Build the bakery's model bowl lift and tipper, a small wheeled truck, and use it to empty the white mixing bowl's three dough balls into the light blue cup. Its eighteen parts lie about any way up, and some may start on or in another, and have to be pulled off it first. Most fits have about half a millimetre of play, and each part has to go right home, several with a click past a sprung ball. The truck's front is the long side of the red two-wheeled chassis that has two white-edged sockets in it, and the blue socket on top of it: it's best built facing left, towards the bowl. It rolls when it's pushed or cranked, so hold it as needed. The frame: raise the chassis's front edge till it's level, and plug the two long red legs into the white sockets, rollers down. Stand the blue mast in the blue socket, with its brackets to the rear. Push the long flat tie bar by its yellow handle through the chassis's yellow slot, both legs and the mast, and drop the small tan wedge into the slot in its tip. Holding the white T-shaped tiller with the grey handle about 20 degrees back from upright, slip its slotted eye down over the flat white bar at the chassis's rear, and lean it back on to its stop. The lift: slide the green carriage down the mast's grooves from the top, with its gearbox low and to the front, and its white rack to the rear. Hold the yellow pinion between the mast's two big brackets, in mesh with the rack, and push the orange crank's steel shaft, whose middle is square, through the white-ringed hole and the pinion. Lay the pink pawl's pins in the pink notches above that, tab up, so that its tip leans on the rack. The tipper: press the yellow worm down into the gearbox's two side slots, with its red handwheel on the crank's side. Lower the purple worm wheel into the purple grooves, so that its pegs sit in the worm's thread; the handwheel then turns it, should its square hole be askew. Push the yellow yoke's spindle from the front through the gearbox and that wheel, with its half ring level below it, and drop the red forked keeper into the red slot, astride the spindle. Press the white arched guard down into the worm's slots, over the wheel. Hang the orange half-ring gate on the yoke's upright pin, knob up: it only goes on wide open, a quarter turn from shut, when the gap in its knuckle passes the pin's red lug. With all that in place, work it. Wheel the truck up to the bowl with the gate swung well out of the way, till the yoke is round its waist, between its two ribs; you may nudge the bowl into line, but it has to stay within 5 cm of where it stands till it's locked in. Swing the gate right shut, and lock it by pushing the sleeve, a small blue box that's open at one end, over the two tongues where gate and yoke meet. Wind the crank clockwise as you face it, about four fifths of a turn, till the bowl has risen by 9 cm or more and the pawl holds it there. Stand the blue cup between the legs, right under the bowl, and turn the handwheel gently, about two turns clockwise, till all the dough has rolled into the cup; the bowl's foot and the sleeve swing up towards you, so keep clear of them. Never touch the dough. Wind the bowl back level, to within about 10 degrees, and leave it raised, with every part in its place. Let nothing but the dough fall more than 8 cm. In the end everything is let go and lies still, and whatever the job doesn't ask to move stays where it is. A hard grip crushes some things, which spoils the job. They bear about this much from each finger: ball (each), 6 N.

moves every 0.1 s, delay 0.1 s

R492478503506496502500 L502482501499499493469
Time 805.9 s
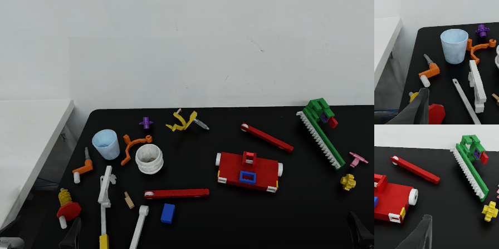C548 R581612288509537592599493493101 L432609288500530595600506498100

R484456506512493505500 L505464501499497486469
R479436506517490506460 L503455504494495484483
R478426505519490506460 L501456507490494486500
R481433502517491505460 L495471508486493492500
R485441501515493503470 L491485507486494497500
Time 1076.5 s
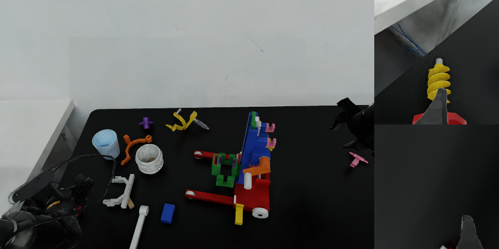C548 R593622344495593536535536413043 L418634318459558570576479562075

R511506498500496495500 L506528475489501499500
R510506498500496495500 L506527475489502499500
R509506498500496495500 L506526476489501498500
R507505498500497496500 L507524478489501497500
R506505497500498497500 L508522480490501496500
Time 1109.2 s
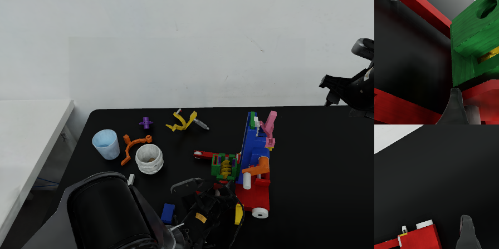C548 R578593341509587548586518452045 L519642322548534581570430488056

L494521493493501505490
L494519493494501505490
L495517493494501505490
L495517493494500505490
L495517493494500505490
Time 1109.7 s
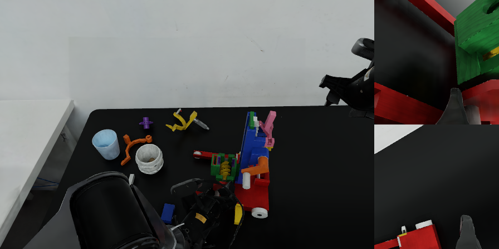C548 R578593341509587548586518452045 L518644322548535580571430489056

L495517494494500504490
L495515494495501504490
L495515494495501504490
L495514494495500504490
L497511496496500503490
L497510496497500503490
L497510496497501503490
L497512495496501503490
L496515494495500504490
L495518494495500504490
L494520493494500504490
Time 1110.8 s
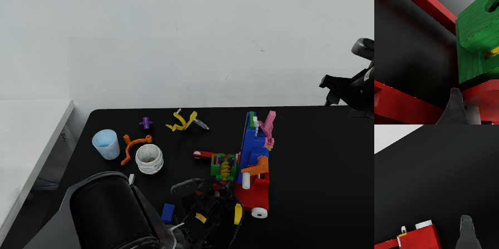C548 R578593341509587548586518452045 L518644322548536580571431489056

L493522492493500505490
L493524492493500505490
L492526491492500505490
L491529490492500506490
L490531490491500506490
L489533489490500507490
L489533489490500507490
L489533489491500507490
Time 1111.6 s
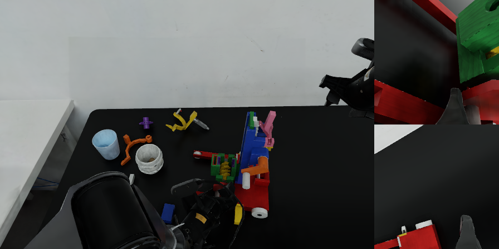C548 R578593341509587548586518452045 L518644322548536580571430489056

L489533489491500507490
L489533489490499507490
L490530490491500507490
L491527491492500506490
L492526492493500506490
L493524493493500505490
L494521494494500505490
L494520494495500504490
L495517495495500504490
L496515496496500503490
L497513496497500503490
L498511497497500502490
L498508498498500502490
L499507499499500501490
L499505499
L500502500500500500490
L500502500
hold
L500502500
L500502500
L499502500
L500502500
L500502500
L500502500
L500502500
L500499501501500499514
L501496501501500499506
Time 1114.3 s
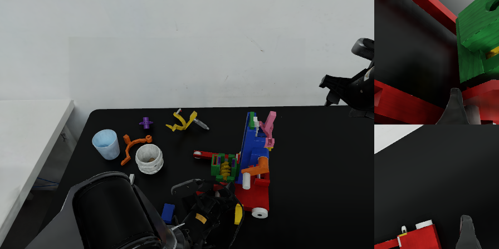C548 R578593341509587548586518452045 L519644322548536580571430489056

L501496501
L501497501
L496493493
L491489485
L489485479
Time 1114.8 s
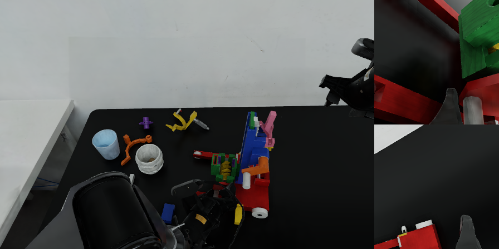C548 R579593341509587548586518452045 L518645321548537579572431489061

L487481478502499497500
L479461491505495497500
L474440504509491497500
L475423523511491499509
L476422534510492503509
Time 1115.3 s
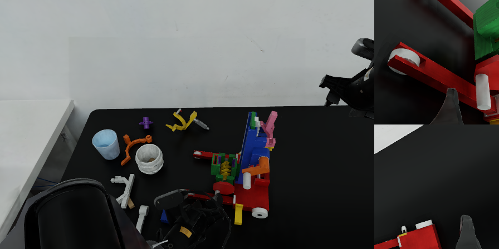C548 R579593341509587548586518452045 L508640314542542580575435495063

L485436541507498506505
L495447544505503508500
L505452546505507508500
L508459534506506504500
L507461536507508505500
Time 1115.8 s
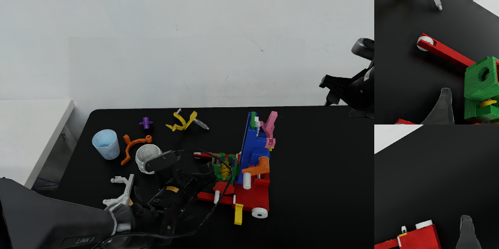C548 R579593341509587548586518452045 L502626327537549579583445496069

L505461541507509506500
L504459546508510507500
L498461549508510509500
L494465550508510510500
L491470548507509511500
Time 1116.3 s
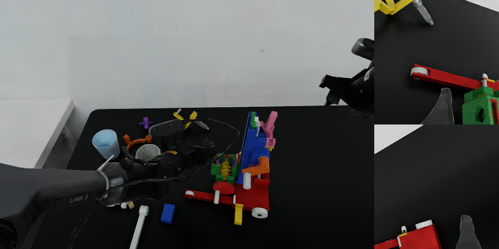C548 R579593341509587548586518452045 L503621339541556572588455485069

L485475547506507511500
L481478546506506512500
L477480547506505512500
L483479536507503508500
L481481535506501508500
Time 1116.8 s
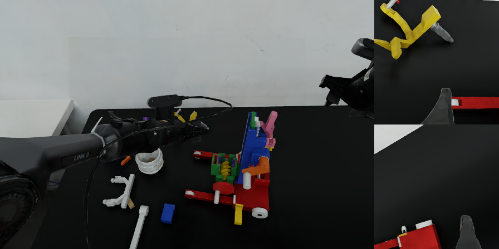C548 R579593341509587548586518452045 L496621354539565565592470476069

L476483537505499508500
L472484541504499509500
L478482534506499506500
L478483532505498505500
L475485533505498506500
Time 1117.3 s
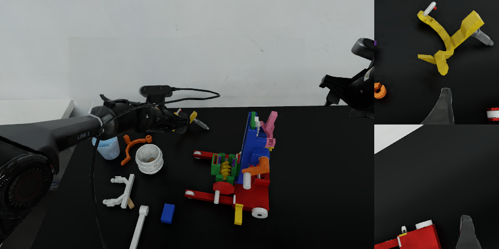C548 R579593341509587548586517452045 L486625363529574561595482476069

L471487537504497507500
L477485531505497505500
L477487530505496504500
L475490531504494504500
L471493534503493505500
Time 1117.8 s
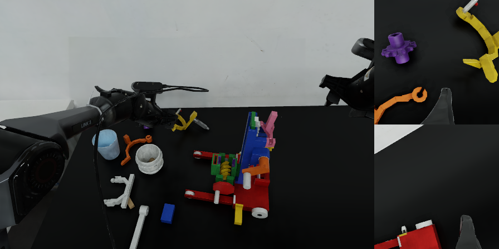C548 R579593341509587548586517452045 L475630370519580557598491480069

L477489529505494503500
L477492528505493502500
L479494529505491502500
L479496530505490502500
L481494528505491501500
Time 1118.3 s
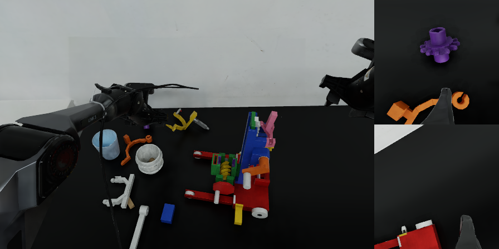C548 R579593341509587548586517452045 L465637377506585552600498491069

L487493525506492500500
L493492524507493499500
L497491523508493498500
L499489522509494498500
L500486521509496497500
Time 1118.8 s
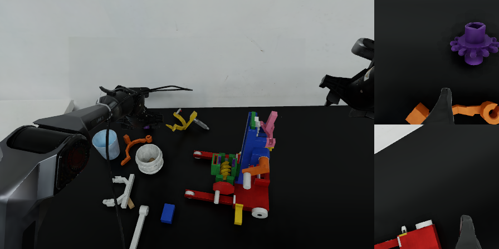C548 R579593341509587548586517452045 L459644380497587549600502503069

L501484520509497497500
L501483520509497498500
L500483521509497498500
L500484521508497498500
L502482520509498497500
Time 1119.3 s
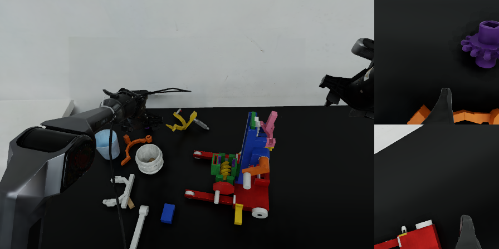C548 R579593341509587548586517452045 L457648382494588548600502509069

L503479518509499497500
L503477518509500498500
L504477518509501498500
L504476518510501498500
L504476518510501498500
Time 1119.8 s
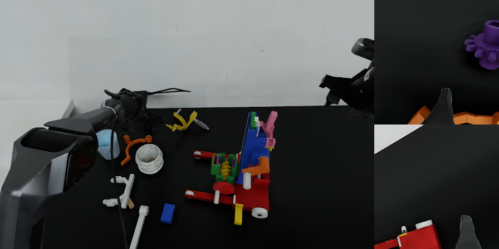C548 R579593341509587548586517452045 L457649382493588547599502511069

L504478516509501498500
L504481513507501498500
L502486508505501498500
L501492504
L500497501
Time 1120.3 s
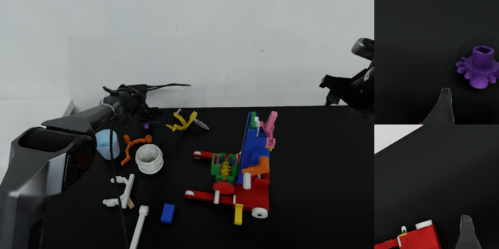C548 R579593341509587548586517452045 L458644386495584554599499510069

hold
L501503498
L501503498
L501502498
L500502498
L500502499
L500502499
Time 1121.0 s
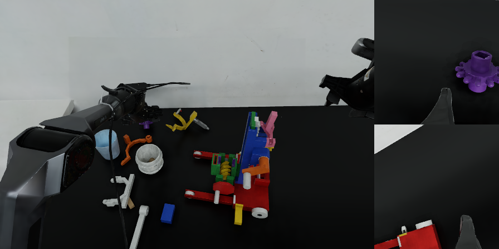C548 R579593341509587548586517452045 L458643387495584555599499510069

L500502499
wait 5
L499507500498503496500
L498512501497506493500
L496514503496508491500
L497513503497507493500
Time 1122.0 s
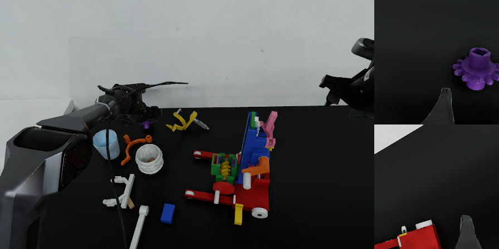C548 R579593341509587548586517452045 L458644386501585553600494507069

L498510505499506493500
L499506508502506493500
L499503511503506492500
L497503512504506492500
L496503512503505492500
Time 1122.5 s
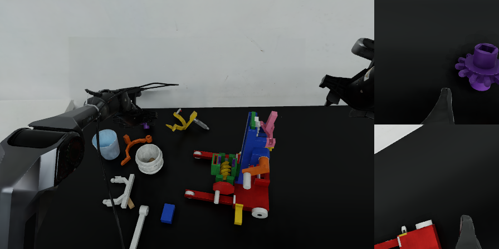C548 R579593341509587548586517452045 L457648387515585550599484498069

L497502509503504495500
L499500507502502498500
L501500505
L501500504
L501500503
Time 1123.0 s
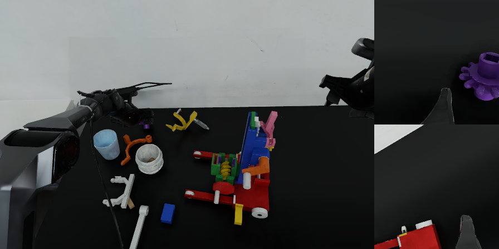C548 R579593341509587548586517452045 L455648389521584551597478494069

L501501503
L501501503
hold
hold
hold
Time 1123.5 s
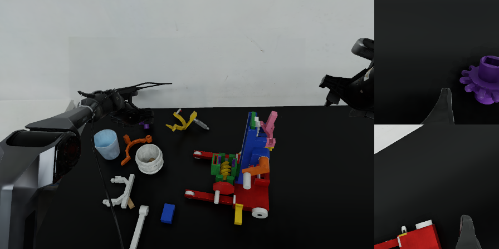C548 R579593341509587548586517452045 L456649389521583551597478494069

hold
L501504503
L502508506
L502509505
L503509504500500500500
L504508503
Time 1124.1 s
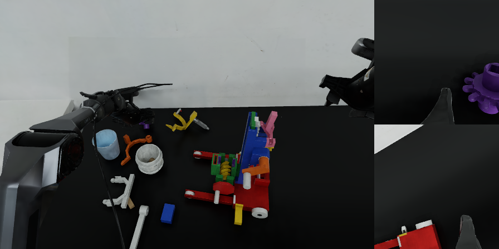C548 R579593341509587548586517452045 L456651391521583552598479494069

L504507504
L504506504
L504507504
L504507504
L504505502
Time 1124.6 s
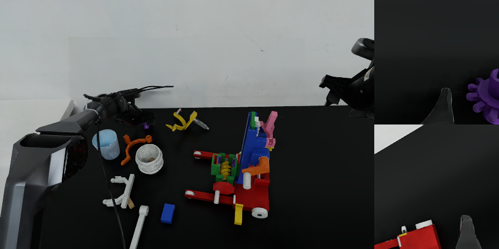C548 R579593341509587548586517452045 L456654393521583552597479494069

L503502501
L502500500
L502500500
L502500499
L502501498
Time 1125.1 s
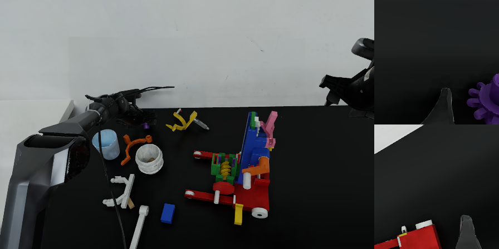C548 R579593341509587548586517452045 L457654394521583552598479494069

L502501499
L502501499
hold
hold
hold
L499500499500500500460
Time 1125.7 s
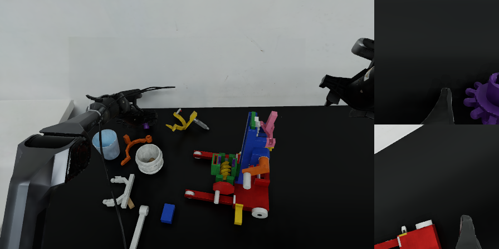C548 R579593341509587548586517452045 L457654394521583552597478494069

L500500499500500500460
L500501499500500500460
L499500499500500500460
L499500499500500500460
L499500499500500500460
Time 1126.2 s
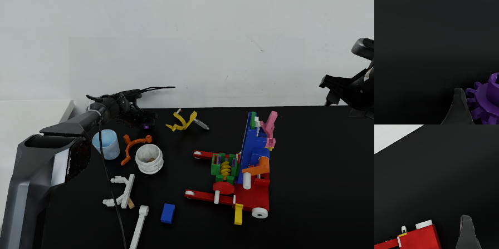C548 R579593341509587548586517452045 L457655394521583552597478494051

L500498499
L500495499
L500496499
L500496500
L500496500
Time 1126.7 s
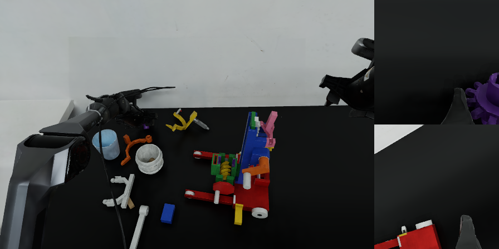C548 R579593341509587548586517452045 L457654393521583552597478494051

L500496500
L500496500
L500496500
L500496500
L500496500
L500497500
L500498500
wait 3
L500499500500497503490
L500499500499493507490
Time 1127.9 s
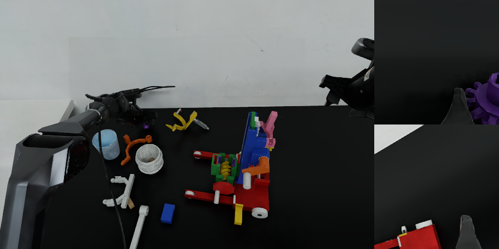C548 R579593341509587548586517452045 L457654393521583552598479495051

L501498500499491510490
L502497501499490511490
L501496502500490511490
L500497502500490511490
L499501500499490511490
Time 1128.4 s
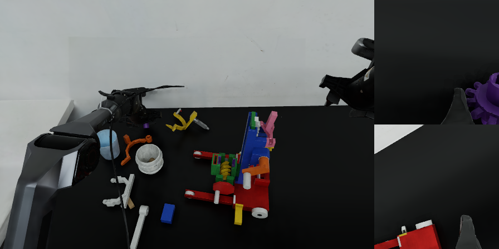C548 R579593341509587548586517452045 L457652393503585552600492506051

L499504499499489511490
L499507498498489512490
L499507498498489512490
L499507497498490512490
L498506497498490512490
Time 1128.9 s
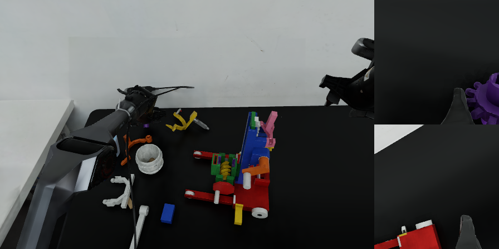C548 R579593341509587548586517452045 L457652393482585550598509520051

L498507498499493508490
L498508498499496505490
L498508499
L498506500
L499505500
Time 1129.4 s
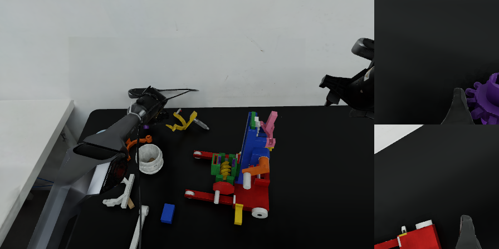C548 R579593341509587548586517452045 L457654392472583548595517526051

L500505501
L500505500
L500504500
L500503500
hold
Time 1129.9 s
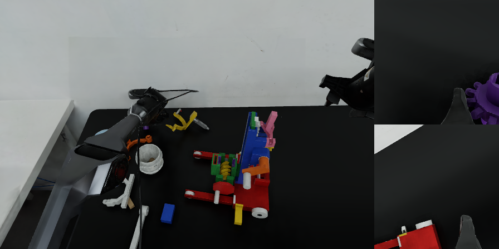C548 R579593341509587548586517452045 L457655393471583547595518527051

hold
hold
hold
hold
L500499500500500500516
L500500500500500500516
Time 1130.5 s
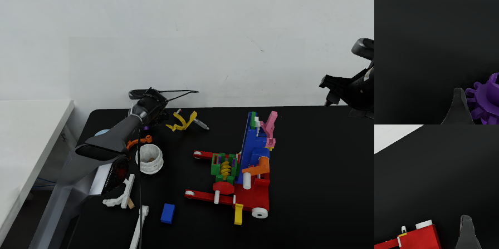C548 R579593341509587548586517452045 L457655393471583547595518527052

L500500500500500500513
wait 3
L502495497
L504491495
L503491495499503496500
L501491496498506492500
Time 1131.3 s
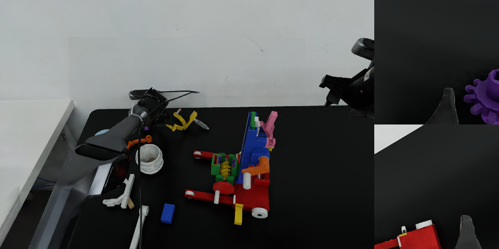C548 R579593341509587548586517452045 L457655391471583547595518527065

L500492499497509488500
L498494500497510487500
L497494500497510486500
L498495500497511486500
L499494500498511486500
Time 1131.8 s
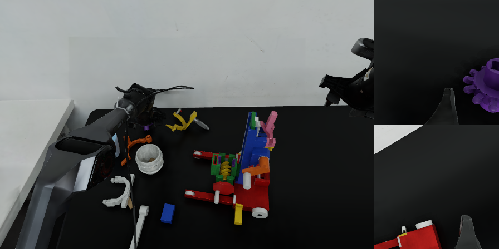C548 R579593341509587548586517452045 L457653389488589543599506515065

L499493500498511487500
L499492500498510487500
L499492500498510486500
L499492499497510486500
L499490499497511486500
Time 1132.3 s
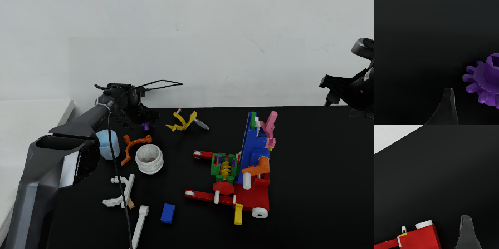C548 R579593341509587548586517452045 L457652388510592538599489501065

L499492500498507490500
L500498499499504494500
L500502499
L500502499
L500502499
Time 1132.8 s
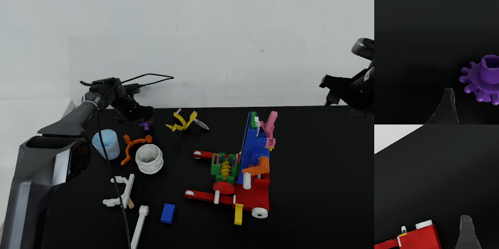C548 R579593341509587548586517452045 L456649388521591535598479495065

L500503499
L501503499
L500503499
L499502499
hold
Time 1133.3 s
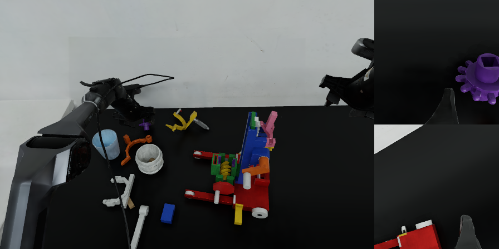C548 R579593341509587548586517452045 L457649388523591535597478494065

hold
L499498502
L499498502
L499498502
L500498502
hold
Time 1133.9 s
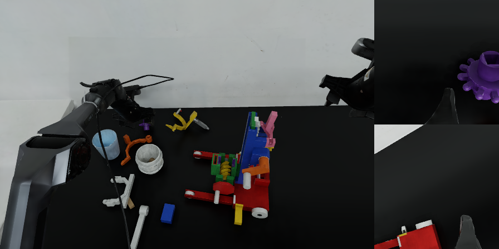C548 R579593341509587548586517452045 L457650388523591534597478494065

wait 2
L500503503501499500500
L501506504
L501506504502498500500
L502508503
L502508503
L502509501
L502511501
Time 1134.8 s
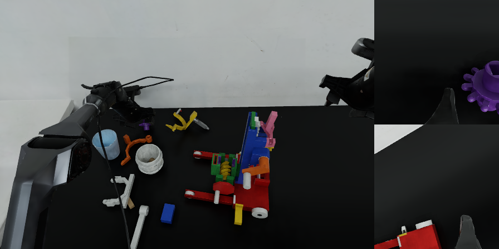C548 R579593341509587548586517452045 L456652389522590537597478495065

L503510502
L503506503
L503502502
L503500501
L503500500
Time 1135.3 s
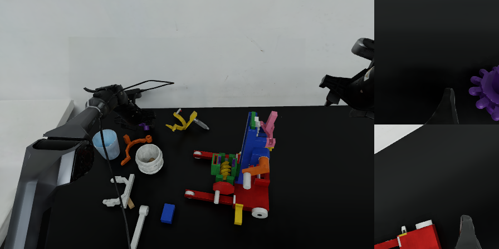C548 R579593341509587548586517452045 L456655390522590537597478496065

L503500500
L503500500
L502500500
hold
hold
hold
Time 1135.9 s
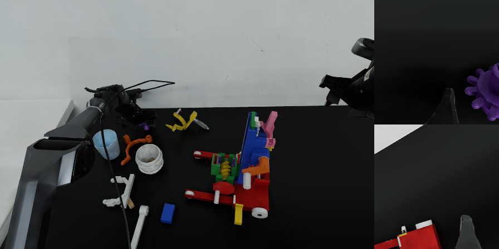C548 R579593341509587548586517452045 L457655390522590536597478496065

hold
L500500501500500500460
L500500500500500500460
L500500500499500500460
L500501499499500500460
L500500499499500500460
